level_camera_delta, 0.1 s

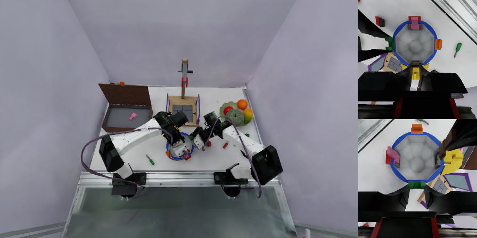R 103 849 352, -73 67 -10, -55 -50 67, 44. L -11 795 322, 28 96 -9, -82 19 -53, 19. Camera 973, 1 87 50, 100 -2 0

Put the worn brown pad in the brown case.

R498499498499499501456 L502496500500500498481
